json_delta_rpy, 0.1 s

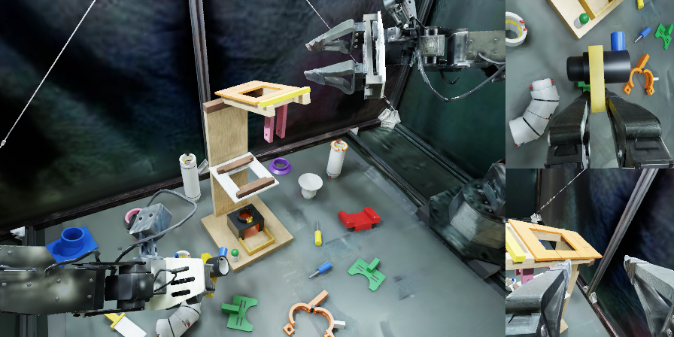R 222 -128 384, 56 82 -13, 81 -50 31, 54. L 69 133 106, 20 -65 -74, -46 -73 51, 13. Camera -225 189 633, 67 -32 -67, -42 -91 1

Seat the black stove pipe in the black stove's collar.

{"right": {"position": {"x": -8.3, "y": 1.2, "z": -9.0}, "rotation": {"roll": -0.5, "pitch": -3.1, "yaw": 4.9}, "grip": 0.78}, "left": {"position": {"x": -11.4, "y": -15.1, "z": 10.0}, "rotation": {"roll": -3.0, "pitch": 2.4, "yaw": -1.2}, "grip": 0.00}}
